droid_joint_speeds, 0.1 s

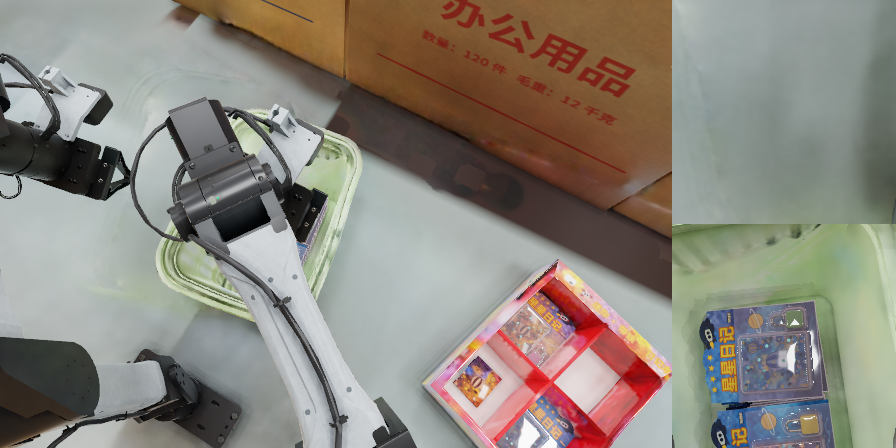R joints 56 127 140 -81 20 51, 323 173 242, 49 9 -87, 3 -100 -9, 82. L joints 51 89 91 -78 13 39, 229 421 237, 32 5 -94, 18 -98 1, 82. Camera 147 -5 783, 30 16 -94, 48 -87 0

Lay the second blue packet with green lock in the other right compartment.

[0.00, 0.00, -0.12, 0.21, -0.04, -0.13, 0.16, 0.00, 0.00, 0.00, 0.00, 0.00, 0.00, 0.16]
